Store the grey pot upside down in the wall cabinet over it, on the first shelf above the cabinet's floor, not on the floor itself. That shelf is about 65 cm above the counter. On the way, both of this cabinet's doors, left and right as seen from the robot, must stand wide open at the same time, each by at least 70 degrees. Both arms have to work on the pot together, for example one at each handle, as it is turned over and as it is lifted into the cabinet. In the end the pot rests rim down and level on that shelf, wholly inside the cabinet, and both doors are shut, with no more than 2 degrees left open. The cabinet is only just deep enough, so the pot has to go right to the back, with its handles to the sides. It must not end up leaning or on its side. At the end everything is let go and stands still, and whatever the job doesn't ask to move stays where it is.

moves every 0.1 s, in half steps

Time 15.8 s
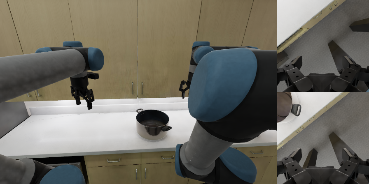C520 R577576423499600501585501447085 L433576399501600501585500447085

R495500507504498501494 L505500509502500498494
R487502516506494501494 L509502520507498497494
R470506538515486505487 L523506546513498494487
R457512554521480505492 L532510566519496493492
R436516581531470507484 L547514599526496488484
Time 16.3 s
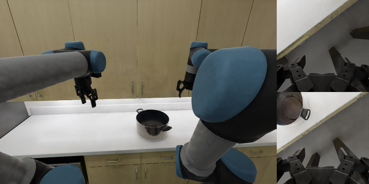C520 R571577431497599512589508455071 L438577409505599511586502449071

R422518597537464508491 L556518616531494485491
R409520611543458507483 L565520634535494483484
R404522614545458507491 L567522636537494484492
R402524616546458503483 L569522639539494482484
R400522616548458504491 L569522639539494482492
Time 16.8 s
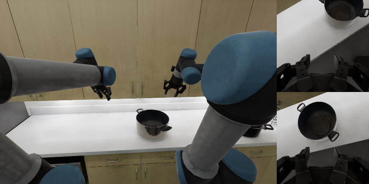C520 R554580454485591539597522486052 L450579436515592537588504453053

R397522611550458502483 L573522637540494480484
R395520609552458502491 L573522637542494480491
R396520603555460501483 L573522635544494479483
R399518599557462499491 L573520635546494477491
R402518591557466497492 L574520630547492475491
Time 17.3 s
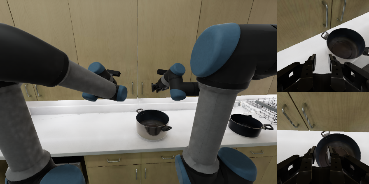C520 R529582481466564569594518530026 L468582471527567569592504460027

R405516586557468497500 L573518627549492475500
R421510572553474498500 L562512607544492477500
R435504560549478500500 L552508592540494478500
R457502538533486499500 L535506558527494484500
R470504523522490500500 L526506539520496489500
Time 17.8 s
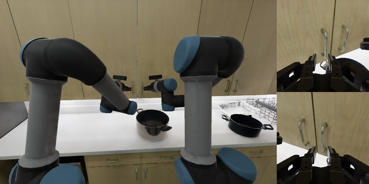C520 R514583495454536581587502549026 L480583491532537587594500466026

R487504508508496499500 L512506516509498495500
R493504503 L505506507
L502506500
L500506500
L500506500
L500506500
L500504500
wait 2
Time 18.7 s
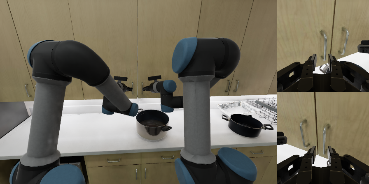C520 R513584496453534581586500550026 L481583493532534589594500466026

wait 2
R497502508 L505504507
R495504517 L512506516
R486510534500500500493 L523510534500500500494
R482516548500500500493 L531512548500500500494
R477520553500500500494 L531516556500500500495
R478520551 L528516553
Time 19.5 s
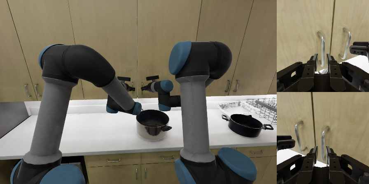C520 R509586504452534581586500551019 L486586502532534589594500466020

R481518540 L520514542
R485514530 L515510533
R493510515 L507506517
R497506508 L505502509
R501504504
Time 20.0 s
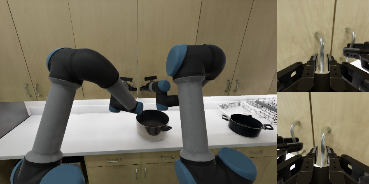C520 R507587508452534581586500551019 L488588507532534589594500466020

R501504504
R501504504
R502504502
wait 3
R502500500500500500491 L500498498500500500491
R502500500500500500491 L500498498500500500491
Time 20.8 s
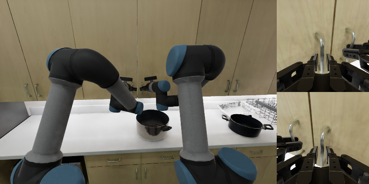C520 R507588509452534581586500551014 L489588507532534589594500466015

R502500500500500500481 L500498498500500500481
R500500498500500500490 L500498498500500500489
R502500490500500500491 L500498490500500500490
R505500479498500498493 L499496480498502502493
R509500459496500497493 L499498457498502502493
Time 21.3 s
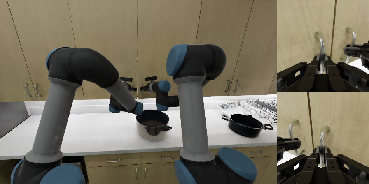C520 R507588507453535581586500551008 L489588505532535588594500466008

R514500439494500497493 L498498439498502502493
R521500418492500497493 L493498416498502500493
R526502405493500495492 L489498403
R535502394491500494493 L483498390496502501493
R540502393491500494493 L477498389496502501493
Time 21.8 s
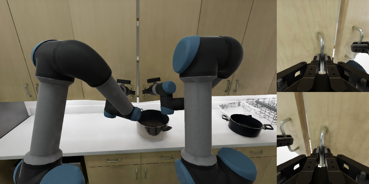C520 R513588488454541579586500551007 L487588485533537587593500464008

R546502394491500494493 L472498388495504503493
R550502395491500494493 L467498389496504501493
R555502398491500494492 L461498390
R559502400490500496492 L458498394496502501493
R564502405491500494492 L452498395496502501493
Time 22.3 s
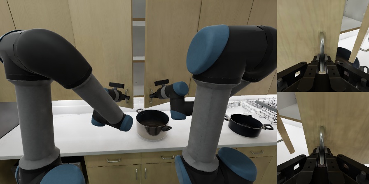C520 R525588466456548576587500550008 L479588461535541585593500462008

R566502407490500496493 L448498398496504501493
R571500414491498494493 L443498402496504501493
R572500420490498496493 L440496407
R563498435493498495492 L446496422496502501493
R555498448494500497493 L451494437
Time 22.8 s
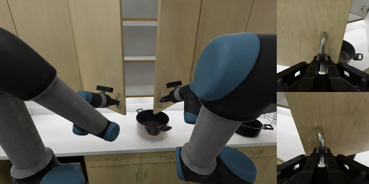C520 R541588449458555572586500550008 L466589441535544582592500460008

R538498468 L466494460
R526496478498500498493 L476494472500502500493
R512496490 L490494486
R505496495 L495494493
R500496500502500500516 L498494498502500498516
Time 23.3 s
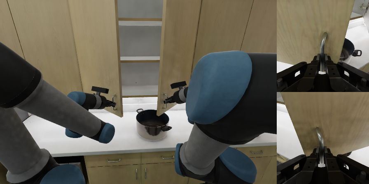C520 R545588445459557571587500550007 L463589437536545582592500460008

R498496500502500500516 L498494498502500498516
R500494490496498497527 L497492491500502500527
R500494478493496495516 L497492483498502502515
R523484459479504491511 L474492459490498500510
R545476450470514487500 L455494440484494499500
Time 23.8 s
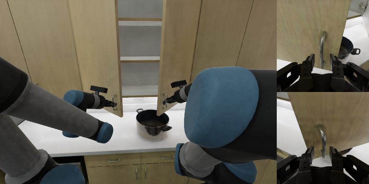C520 R547587440461563567587501549034 L460587433536548580592499460034

R541482438450500474500 L464480419480500509500
R519500434437480465500 L492468414481510519500
R457522442458440449488 L558436443488532547489
R410536457490414440488 L603416478494548564489
R370538467529396436477 L643398517498558589478
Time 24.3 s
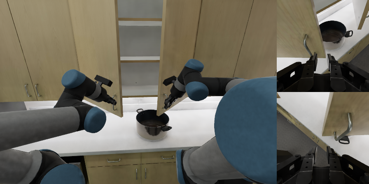C520 R544589429472589537570493571022 L466578420533565569583515446023

R367526470549400437487 L647396530500556597487
R372518502561414437487 L634396562502544614487
R379518533562424433500 L616400584504534622500
R422518597552472431500 L546418619500498611500
R461512638545508434500 L490432634499470595500
